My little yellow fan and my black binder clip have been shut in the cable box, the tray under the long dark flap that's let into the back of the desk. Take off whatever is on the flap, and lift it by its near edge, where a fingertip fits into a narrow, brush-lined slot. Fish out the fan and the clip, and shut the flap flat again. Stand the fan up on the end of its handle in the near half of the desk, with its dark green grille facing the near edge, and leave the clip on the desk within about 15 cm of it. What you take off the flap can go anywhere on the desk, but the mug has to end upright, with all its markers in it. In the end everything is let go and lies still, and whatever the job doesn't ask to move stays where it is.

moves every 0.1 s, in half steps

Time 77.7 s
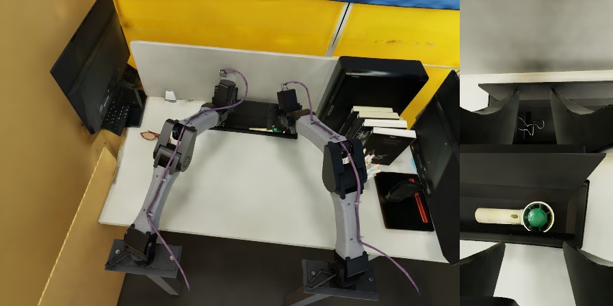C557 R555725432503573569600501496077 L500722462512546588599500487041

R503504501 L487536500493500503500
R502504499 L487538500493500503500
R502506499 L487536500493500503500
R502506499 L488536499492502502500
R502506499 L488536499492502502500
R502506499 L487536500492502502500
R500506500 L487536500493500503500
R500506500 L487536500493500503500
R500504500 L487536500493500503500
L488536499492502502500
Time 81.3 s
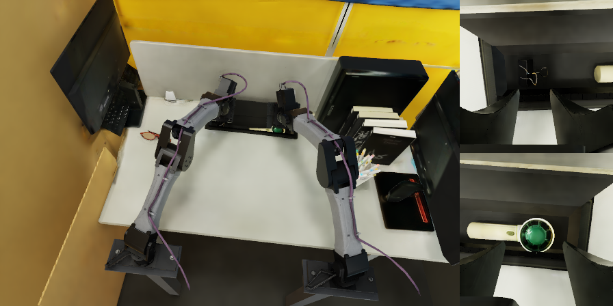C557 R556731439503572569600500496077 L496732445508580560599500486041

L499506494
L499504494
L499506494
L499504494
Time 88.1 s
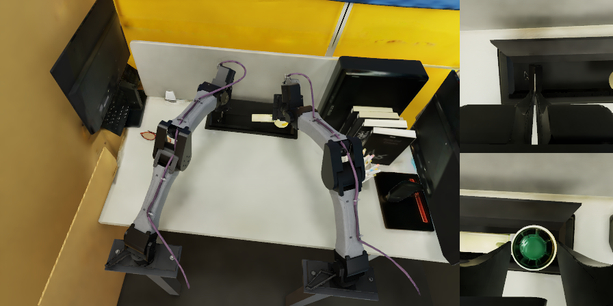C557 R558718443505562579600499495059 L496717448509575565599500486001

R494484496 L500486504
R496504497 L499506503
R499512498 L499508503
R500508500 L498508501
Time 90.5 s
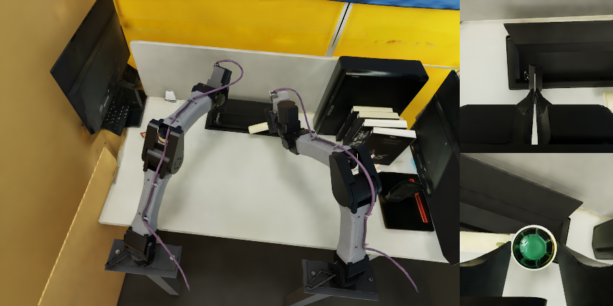C557 R551711429497542591595472516059 L492711439510574566599501485001

R493450444525472455490 L489474421498522501499
R490448443525472455490 L491476420498524501499
R488446443525470455490 L494478418498524501499
R487448444527470454490 L499478419498526501499
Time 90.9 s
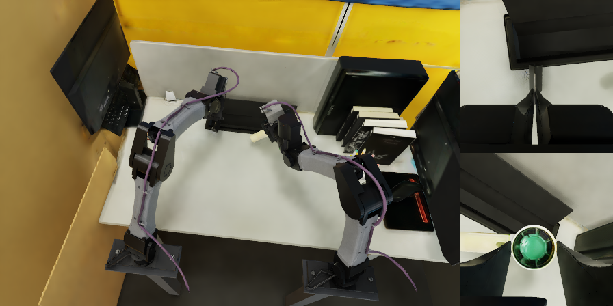C557 R549706419491530595584452524059 L489710429514576564597501478001

R482454444527470454490 L504480420500526500499
R477460442525468455490 L507484421498526501499
R472466440524468453490 L510488420498526501499
R470468441527468454490 L515492420498526501499
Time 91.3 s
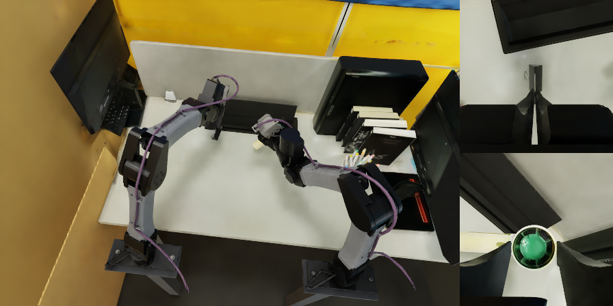C557 R546701410482520596569433527059 L490710418520577561595501469001

R464472439527466454490 L517494421498528501499
R462478439527466454490 L520494422498528501499
R457482438527466454490 L523496423498526501499
R455486437528466456490 L523498423498526501499
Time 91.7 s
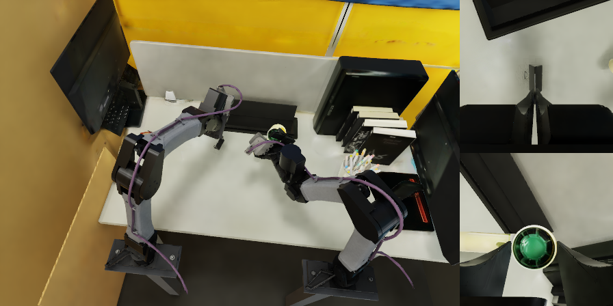C557 R540699400470512594550418527059 L493711407525578557591501459001

R451490435529466455490 L521502428497526499499
R450494433529468455490 L518504436496526500499
R448496434529468453490 L513510447498520501499
R448498434529468453490 L510514455500516500499
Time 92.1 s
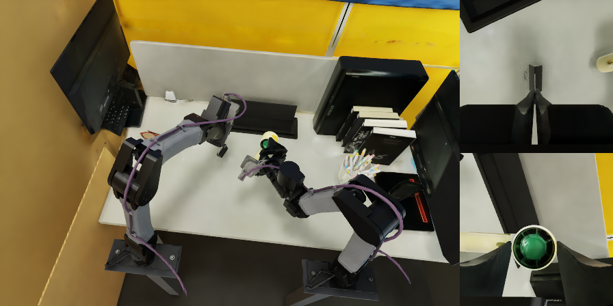C557 R532700389456508590529407522059 L497713400530579554587500451001

R451496435531468454490 L504520463500510500499
R450496433532468456490 L501522469500508500499
R452500437530468457490 L500522473500508500499
R455504444527472458490 L497522475498506501499
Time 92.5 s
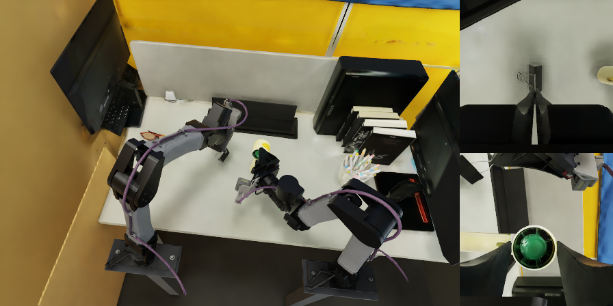C557 R525701378444506583507401512059 L498717398531578554586500449001

R464504457523476465490 L498518477
R475512472517484476490 L497518479
R482520482512488483490 L499520479
R487534486507492486490 L497522479496504502499
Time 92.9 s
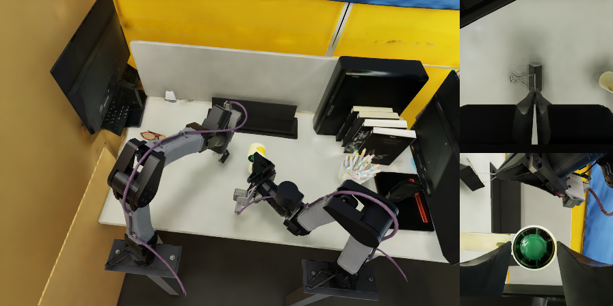C557 R522701374439504579499400504059 L498718398532578554586500449001

R490542489502494486490 L497522479496504502499
R491530491503494488490 L497522479496504502499
R493526495502496490490 L496526478495506503499
R493524495503496492490 L496528478495506503499
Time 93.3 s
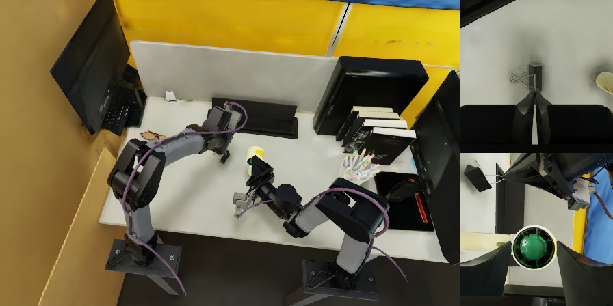C557 R521704374438504578497400503059 L498719398532577555586500449001

R493530495501496493490 L496532478495504503499
R496532495500496491490 L496536478495504503499
R496528495500496491490 L495534476493504503499
R496520495501496493490 L495530476493504503499
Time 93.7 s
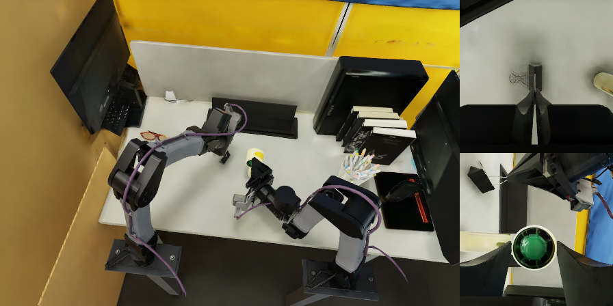C557 R521707374438505578496400503059 L498720398533577555586500449001

R496514495501496493490 L496526478493504503499
R496512495501496493490 L494524478493504503499
R496512495501496493490 L494522478493504503499
R496512495501496493490 L494522478493504503499
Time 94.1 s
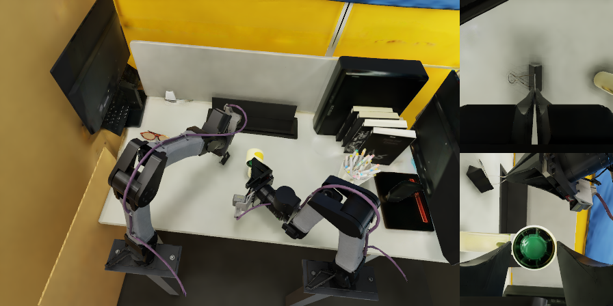C557 R521707373438505578496400503059 L498721398532577555586500449001

R496512497501496493490 L495520480495504503499
R498510496500498496490 L495520480495504503499
R499508498 L496520482493504503499
R501508497 L496520482493504503499
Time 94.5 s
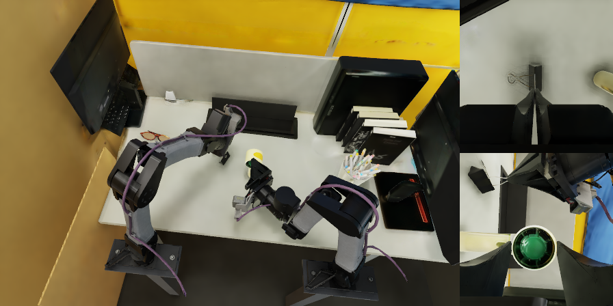C557 R521708373437505577494400501059 L498721397533576556586501448001

R502508499 L497520484493502503499
R502506499 L497518484493502503499
R502506499 L495520485493502503499
R502506499 L496518487493502503499
R502506499 L497516488495500503499
R502506499 L497516488495500503499
R502506499 L497518488494500501499
R502506499 L497518488494500501499
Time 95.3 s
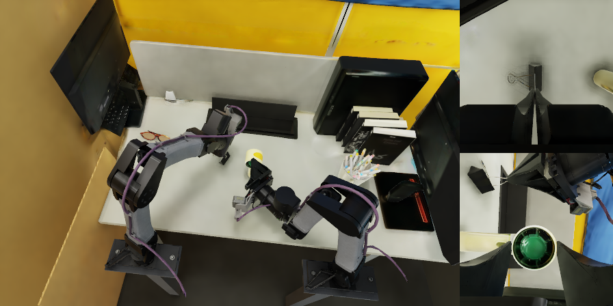C557 R521708373437505577494400501059 L498721397533576555585501448001

R502506499 L497518488493500503499
R502506499 L496518487493500503499
R500506500 L497516488494500501499
R500506500 L497516488495500503499
R500506500 L497516488493500503499
R500504500 L497516488494500501499
R500506500497500499529 L497516490494500501539
R500504500499500498529 L497516488493500503539
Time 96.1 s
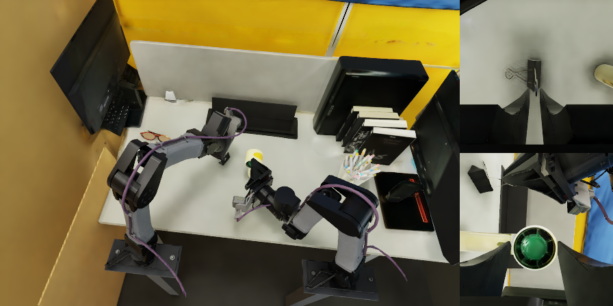C557 R521709373437507577492400503073 L497725394532580551585501447026

R500504500499500498525 L500506500498498501525
R497480504504500505500 L512468525510498493500
R495478504504500505500 L511460528514498491500
R495478504504500505500 L510462526512498492500
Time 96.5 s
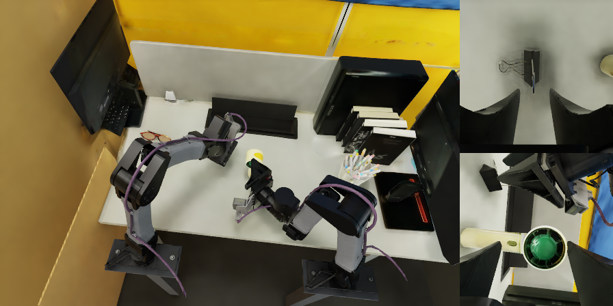C557 R521711372437509577491401504087 L497728392531582549584500446039

R495478504504500505500 L509464523511498495500
R495478494504500505500 L506448517509500496500
R495476485504500505500 L502434513510502497500
R495476471504502505500 L496418515512508501500
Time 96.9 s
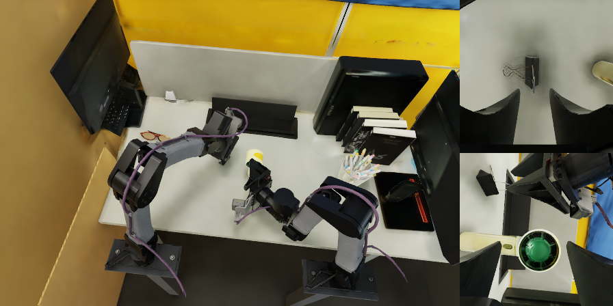C557 R519709371435507576492400503087 L498721394533580551584500446039

R501482466503506501500 L494410520513512505500
R508490474500508500500 L493436519512512506500
R515478480500512500500 L489460538519522511500
R518468478499514498500 L481482553521530516500
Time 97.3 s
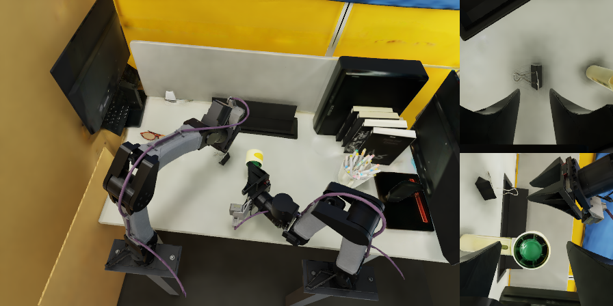C557 R518706366436507576492400503087 L498710398535576555581505441039

R517456476501514502500 L478492570526538521500
R519452480502516504500 L482502578529544524500
R522470490500514500500 L483516577526546527500
R520480495500512500500 L484522574525548530500
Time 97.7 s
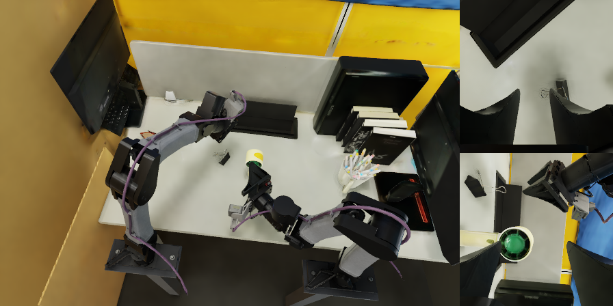C557 R518699362439506579493400502087 L496707411539570560568522430039

R518490500500510500500 L486518578527548529500
R513500500500506500500 L488516577528548526500
R512502501 L489518579528548526500
R509502500 L491522578528548526500
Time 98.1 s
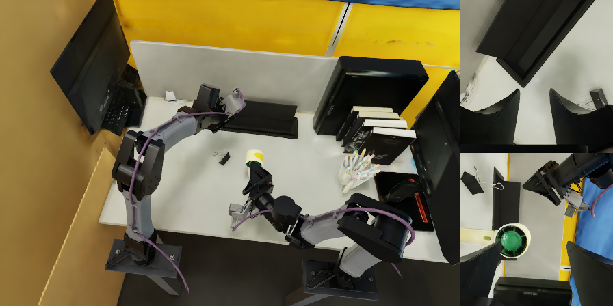C557 R519698362440506580493400502087 L494706423545564562550540423039

R509504500 L493524579528548526500
R509502500 L496526580528550526500
R509502500 L499528580528550526500
R506502499 L499530580528550526500
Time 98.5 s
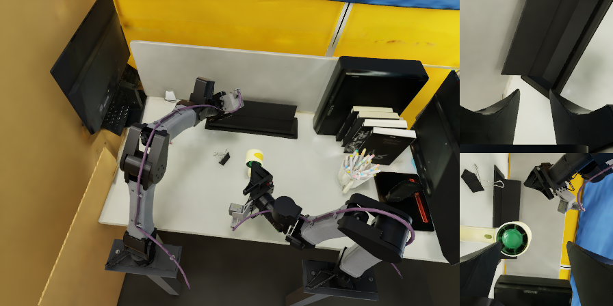C557 R520698362441506581493400502087 L493707435550561562531554422039

L500530575527546525500
L501530566524542522500
L502530555520536519500
L500530533513526514500
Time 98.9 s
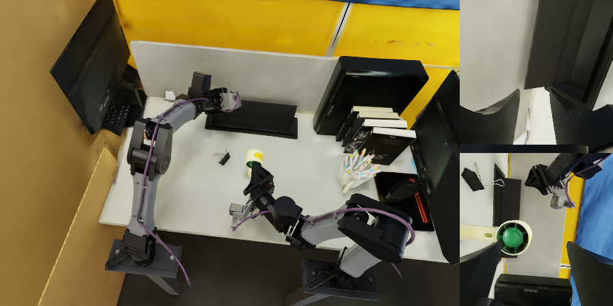C557 R520698362442506581493400502087 L493708447556557560509568427039

L500532524508522512500
L500532524507520510500
L497534526507518510500
L492538521503516510500
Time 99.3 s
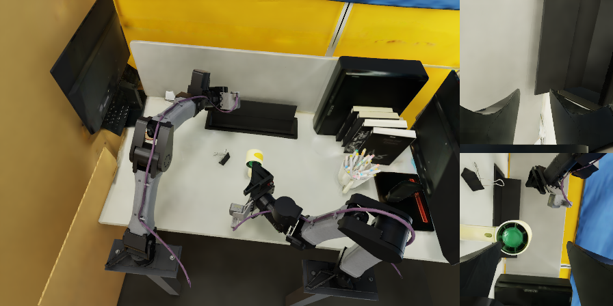C557 R520698362442506581493400502087 L494707451559555559502572431039

L493540519502516508500
L495538518502514508500
L495538518502514508500
L496538515500512509500
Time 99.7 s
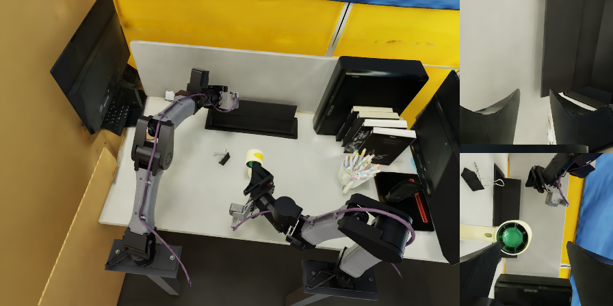C557 R520698362442506581493400502087 L494708454560554558497575434039

L495538509498510505500
L494538505497508504500
L494538501495506504500
L494538501495504503500
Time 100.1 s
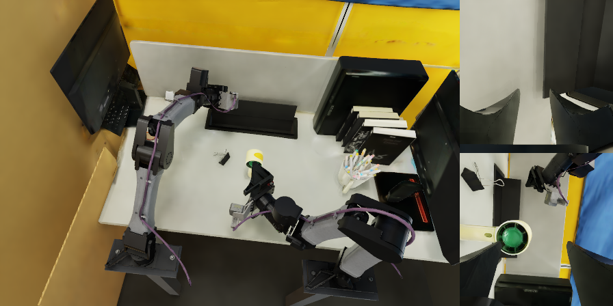C557 R520698362442506581493400502087 L494708455561554557494576435039

L495538503495504503500
L494538501495504503500
L494534501495502503500
L496520500
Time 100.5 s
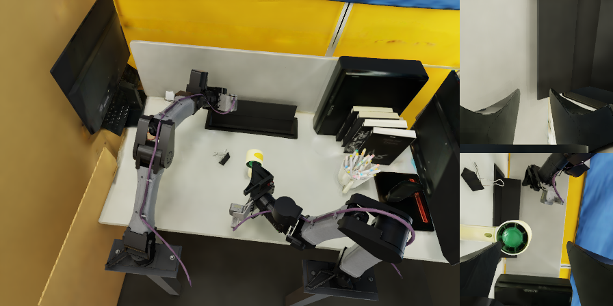C557 R520698362442506581493400502087 L493712455561556556492574434039

L499508498
hold
hold
hold
L502502513500500500461
